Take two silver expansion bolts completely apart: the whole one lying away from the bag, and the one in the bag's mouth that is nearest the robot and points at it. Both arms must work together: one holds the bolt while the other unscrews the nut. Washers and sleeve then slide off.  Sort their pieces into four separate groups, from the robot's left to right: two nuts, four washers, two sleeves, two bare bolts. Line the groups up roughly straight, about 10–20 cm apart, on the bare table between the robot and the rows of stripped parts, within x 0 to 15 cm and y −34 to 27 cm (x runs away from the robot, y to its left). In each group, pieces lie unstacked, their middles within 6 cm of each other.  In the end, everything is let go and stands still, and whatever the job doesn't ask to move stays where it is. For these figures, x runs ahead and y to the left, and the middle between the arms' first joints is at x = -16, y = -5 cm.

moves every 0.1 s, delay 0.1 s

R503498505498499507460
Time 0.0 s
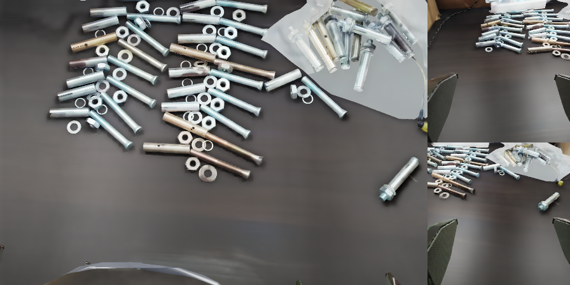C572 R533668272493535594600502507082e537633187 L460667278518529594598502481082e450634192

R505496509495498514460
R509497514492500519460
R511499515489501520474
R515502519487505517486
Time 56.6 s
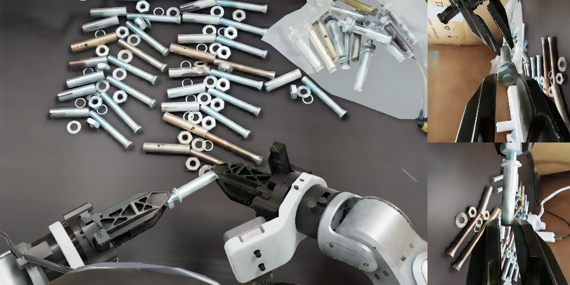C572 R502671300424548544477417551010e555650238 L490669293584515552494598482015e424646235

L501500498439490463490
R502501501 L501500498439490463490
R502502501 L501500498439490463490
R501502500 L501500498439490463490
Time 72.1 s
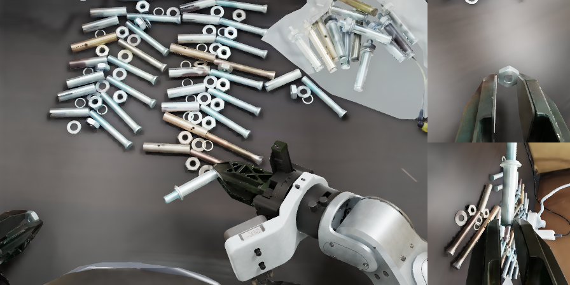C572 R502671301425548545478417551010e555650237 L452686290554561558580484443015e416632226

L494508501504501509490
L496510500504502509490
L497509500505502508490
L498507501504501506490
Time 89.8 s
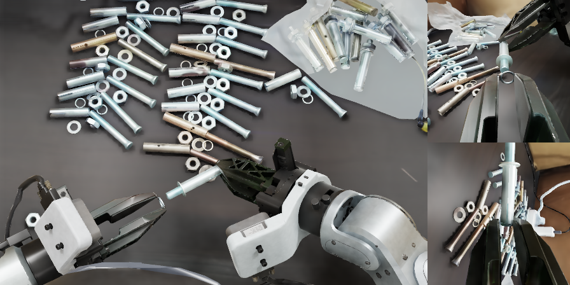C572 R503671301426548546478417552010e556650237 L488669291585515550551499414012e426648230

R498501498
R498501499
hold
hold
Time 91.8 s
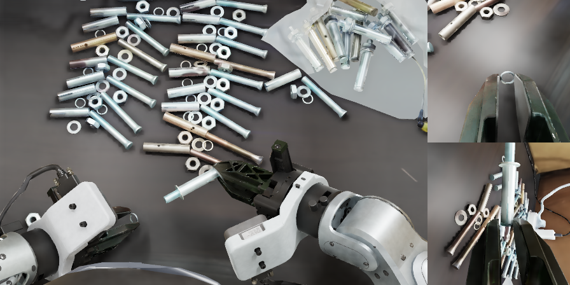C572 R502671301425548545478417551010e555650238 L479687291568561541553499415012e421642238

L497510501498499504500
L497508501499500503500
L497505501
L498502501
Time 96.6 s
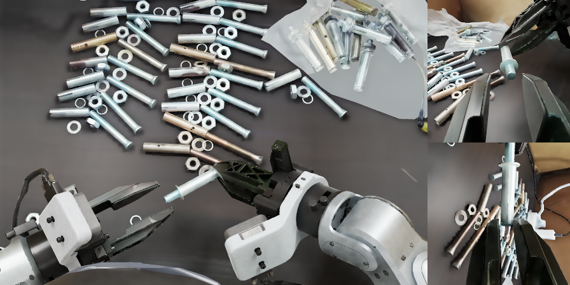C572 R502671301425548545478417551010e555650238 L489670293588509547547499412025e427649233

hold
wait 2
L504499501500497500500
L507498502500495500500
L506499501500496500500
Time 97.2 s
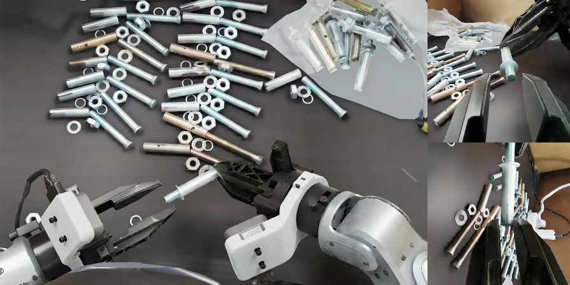C572 R502671301425548545478417551010e555650238 L490669293587508548549499413025e427650233

L505501500
L504501501500498501500
L505501501
L505500502
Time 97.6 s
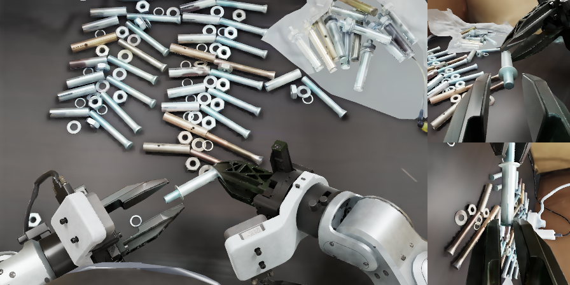C572 R502671301425548545478417551010e555650238 L492669294585509552552499414025e428651233

L504501501500500500485
L502501500500501500485
L500501499500501500490
L500501500500501500494
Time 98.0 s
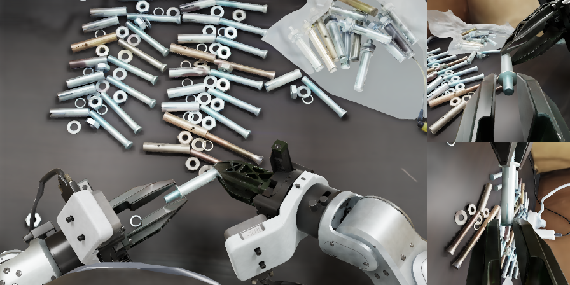C572 R502671301425548545478417551010e555650238 L493669294585509552552499415016e429651233

L500501499500500500495
L500501499500500500495
L498501498500500500505
L496501497
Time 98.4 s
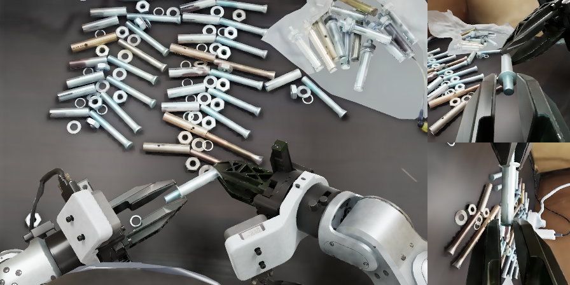C572 R502671301425548545478417551010e555650238 L493669294585508552552499415016e429651233

L496501497
L497500499
L498500499
hold
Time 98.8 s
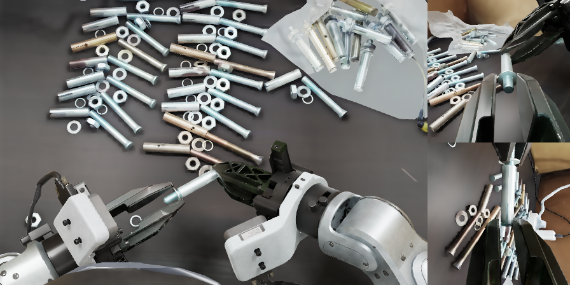C572 R502671301425549545477417551010e555650238 L492669294585508552552499415016e429651233

hold
L498500500
L498499500
L497499499506501504500
L496499498513501508500
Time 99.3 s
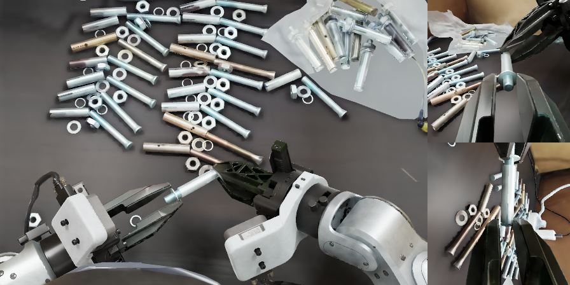C572 R502671301425549545477417551010e555650238 L492669293585509551552500414016e428651233

L495499498519502511500
L495499498521502512500
L496499499515501508500
L497499500508500504500
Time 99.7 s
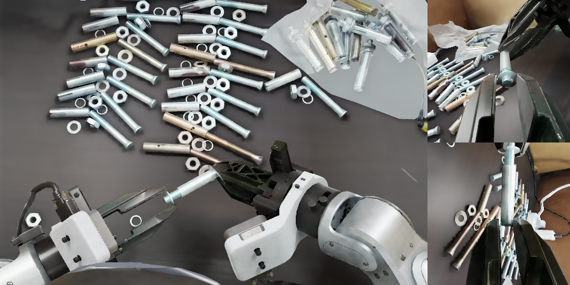C572 R502671301425548545478417551010e555650238 L491669292586509551548522415016e428650232

L498500501
hold
hold
L499500501480497489500
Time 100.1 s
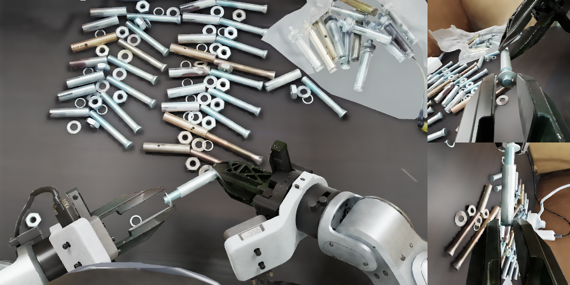C572 R502671301425548545478417551010e555650238 L490669292586509551547526416016e428650232

L499500501459495477500
L500499501464496479500
L501499500481499488500
L501499500495500496500
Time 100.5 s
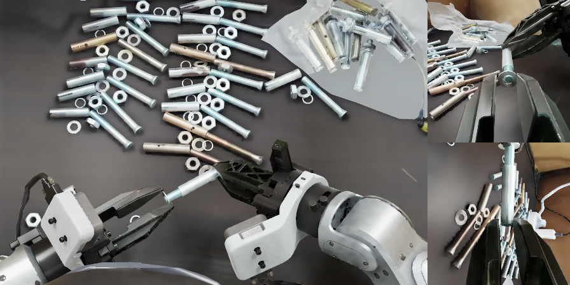C572 R502671301425549546478417552010e555650238 L490669293585509552553489416016e427649232

hold
hold
L493499497506501503500
L487500492513501508500
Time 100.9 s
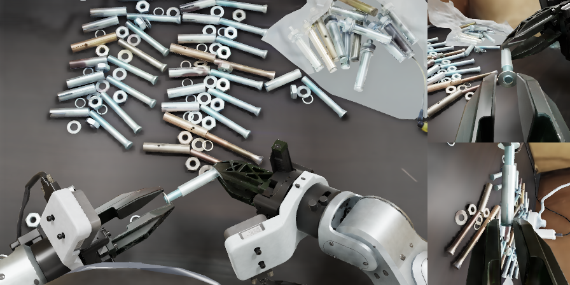C572 R502671301425548545478417552010e555650238 L490669292585509552552486416016e427649231

L486508491508501515500
L490515492499501518500
L494521493491500520500
L495524493488500520500
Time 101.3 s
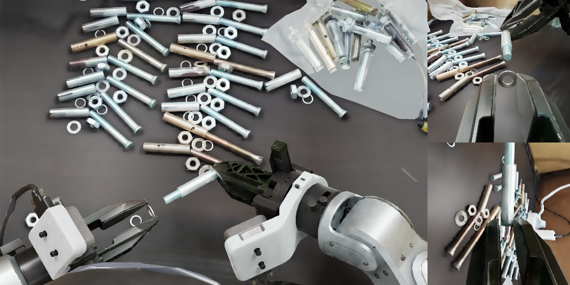C572 R502671301425548545478417551010e555650238 L486672289584521551552498415016e424645230

L495526492488499520500
L496526492488499519500
L497518493491499513500
L497516494492500511500
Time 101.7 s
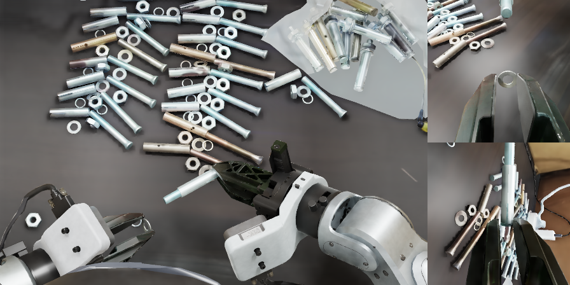C572 R502671301425548545478417551010e555650238 L484680287576546547553499415016e421642233

L498515495493500510500
L498515496493500510500
L498512495494500508500
L498511496496500506500
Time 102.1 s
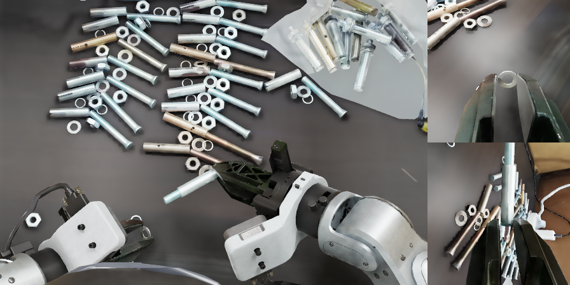C572 R502671301425548545478417551010e555650238 L483685286570557543553498415016e421642236

L499509498498500505500
L499510499499500505500
L499510499499500504500
L499509500499500504500
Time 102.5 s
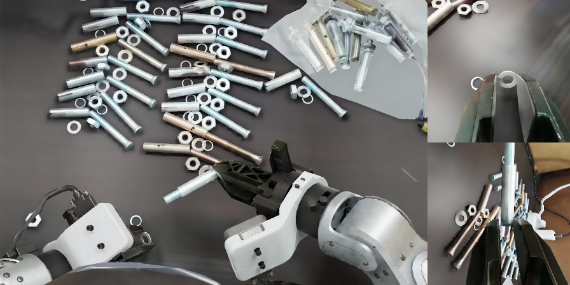C572 R502671301425548545478417551010e555650238 L483688285567562540553498415016e421643237

L499506501
L499503501
L499502500
L499502501
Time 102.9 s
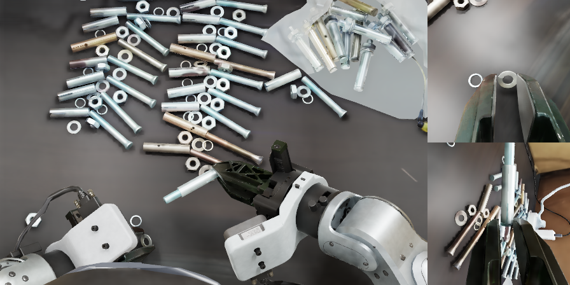C572 R502671301425548545478417551010e555650238 L483689285566564539553498415016e422643238

hold
hold
hold
hold
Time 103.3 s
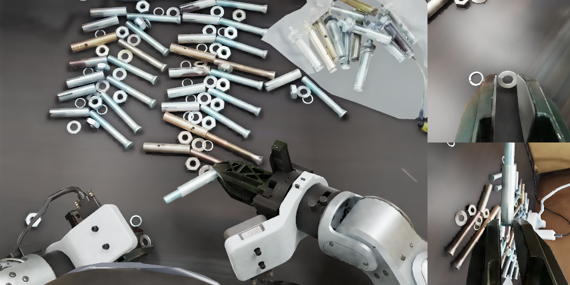C572 R502671301425548545478417551010e555650238 L483690285565565540553499415016e422643238

hold
L500499500500500500514
L500499500500500500509
L500500500500500500505
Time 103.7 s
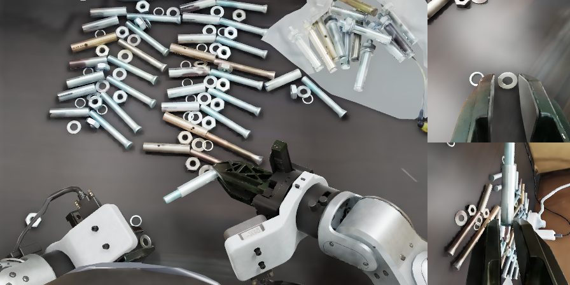C572 R502671301425548545478417551010e555650238 L483690285565565540553499415022e422643238

hold
hold
hold
L502483500501498502500
L504467500501496505500
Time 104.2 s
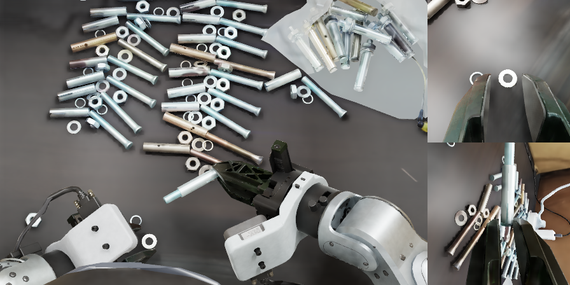C572 R502671301425548545478417551010e555650238 L483690285564565540553500415025e422644238

L513463501502492510500
L520471501503488515500
L518475501503493507500
L510475501503501500500
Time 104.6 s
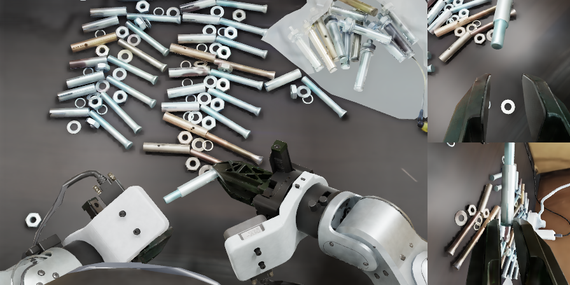C572 R502671301425548545478417551010e555650238 L490677288554567551562509422025e426647244

L497479506504506491500e478480497
L499481507504510482500e470473485
L495485508505511479500
L499484512506511477500
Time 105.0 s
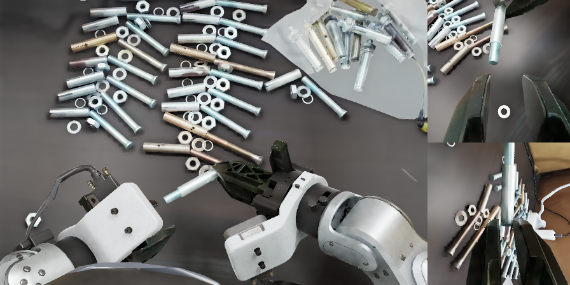C572 R502671301425548545478417551010e555650238 L489672288564561547557504418025e424645244

L505489514506508485500
L509495515504504494500
L512500511
L507505503
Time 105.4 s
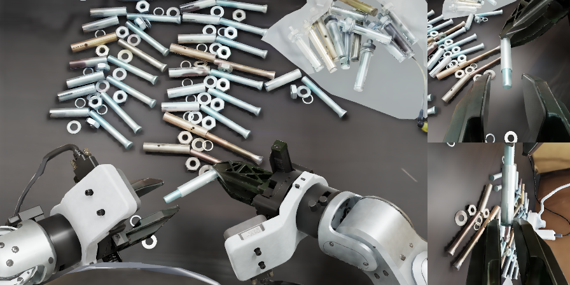C572 R502671301425548545478417551010e555650238 L491668293577546545550500414025e422643242

L504507502
L504506503
L506505505
L505506505
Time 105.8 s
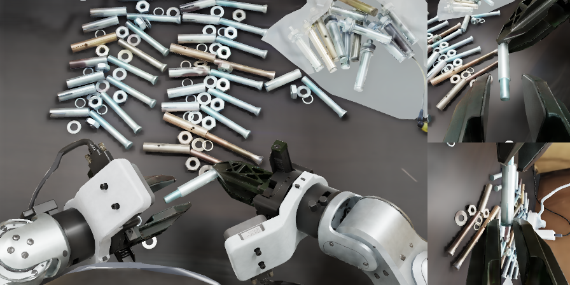C572 R502671301425548545478417551010e555650238 L494669294577547544550499413025e424645244

L505506505
L505506504
L503504503
L500503502
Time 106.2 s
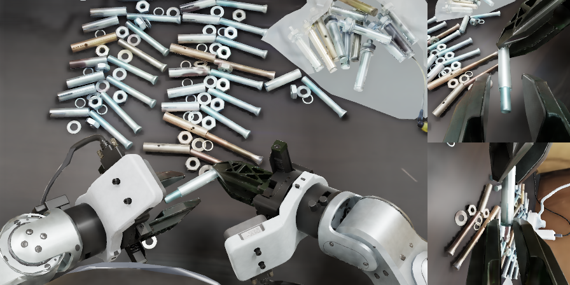C572 R502671301425548545478417551010e555650238 L496670295577547544550499413025e426647246

L499501501
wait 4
L500500501
L499500502
L499500502501500500475
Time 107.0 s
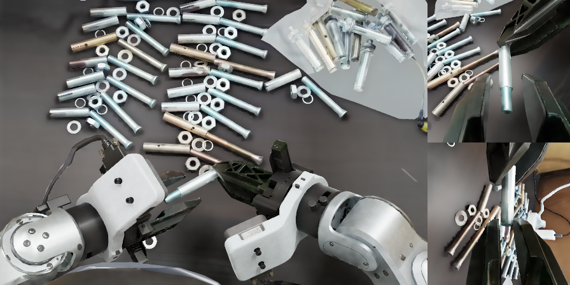C572 R502671301425548545478417551010e555650238 L496671295576548544550499414025e426647246

L499500502500500499475
L500500501500500499487
L500500500500500500490
L500500500500499500490
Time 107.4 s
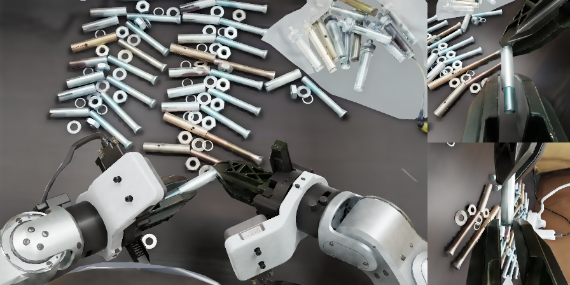C572 R502671301425548545478417551010e555650238 L496671296576547544550499414011e426647246

L500500500500500500490
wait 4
R500500499500500500509
hold
hold
hold
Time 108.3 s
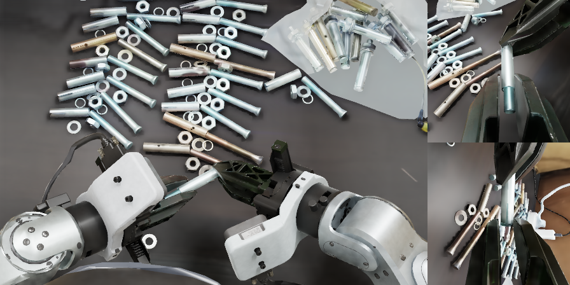C572 R502671301425548546478417551011e555650238 L496671296576547544550499414010e426647246

hold
L498500499
L497500499
L494499497
L492499496
L491499496
R503502503 L491500496
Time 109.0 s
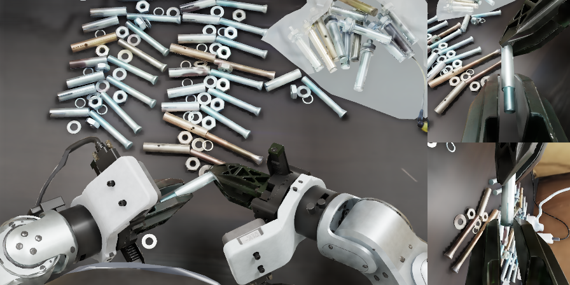C572 R501671300424547544477416550011e555650237 L494670295577546544550499413010e425646244

R504502504499503499500 L490501496
R506503504499503498500 L490501496
R508504506499504498500 L490501496
R510505506498505498500 L490502496
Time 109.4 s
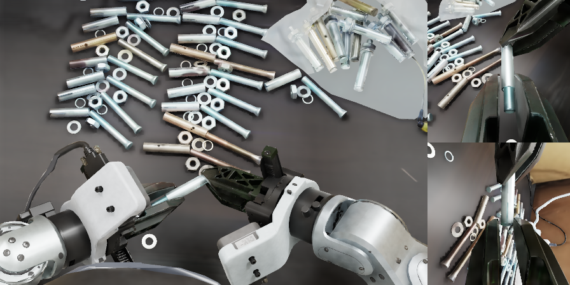C572 R499670298422546542477416549011e555650237 L492669293578545544550500413010e423645242

R511506507498505497500 L491503496
R513506508498506497500 L491504496
R514508509498506496500 L492505497
R515507510498507496500 L493504499
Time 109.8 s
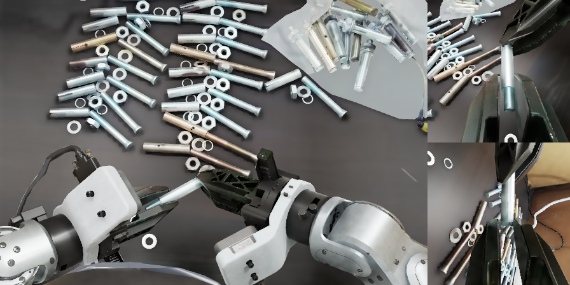C572 R498669298420544541477415548011e555651237 L491668293578544544550500413010e422643241

R515508510497507496500 L494505499498499502490
R515508510497507496500 L495505499498499502490
R515508510497507496500 L495506499498499502490
R515508510497507496500 L495506499498499503490
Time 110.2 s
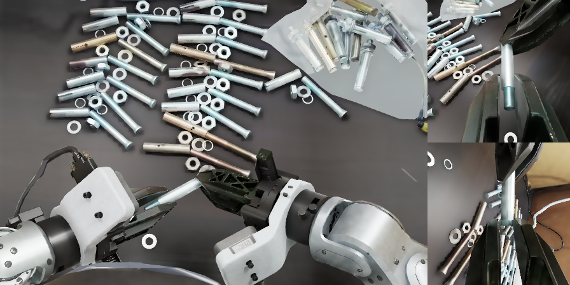C572 R500670299422546543478416550010e555650237 L490669292577545544550500413010e422643240

R503502500 L498502499
hold
hold
hold
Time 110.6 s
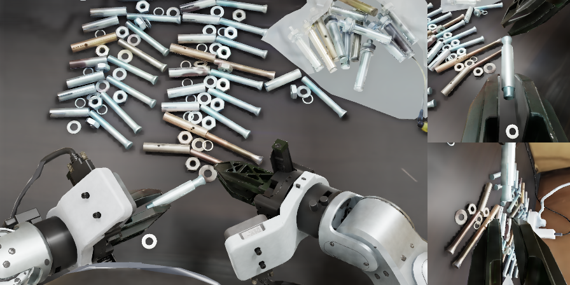C572 R502671301426549546478417552009e555650237 L489670292576547544550499414010e421643240

hold
R499500500500500500514
R499500500500500500511
R499500500500500500506
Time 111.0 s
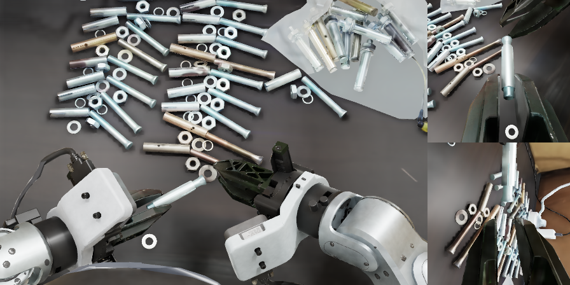C572 R502671301426549545477418552017e555650237 L489670292576547544550499414010e421643240

hold
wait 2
R496499499
R493499497
R491499495
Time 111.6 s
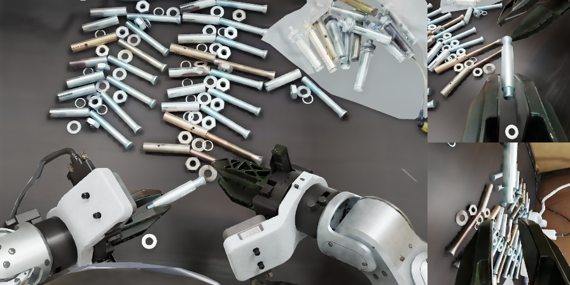C572 R502671301426549545477418552020e555650237 L489670292576547544550499414010e421643240

R492500495
R493500495
R493500495
R494500495
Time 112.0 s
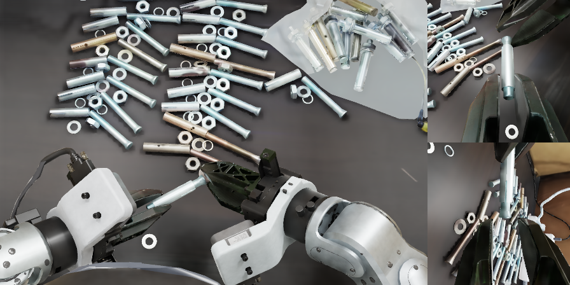C572 R499671299426549546477417552020e554651237 L489670292576547544550499414010e421643240

R496500496
R498501497
R499501498
hold
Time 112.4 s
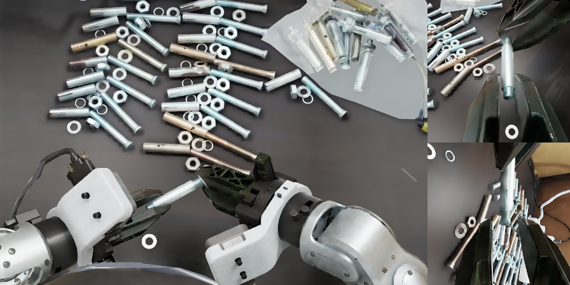C572 R498671298426549546477417552020e553652236 L489670292576547544550499414010e421643240

hold
hold
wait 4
R500500500500500500480
R500500500500500500480
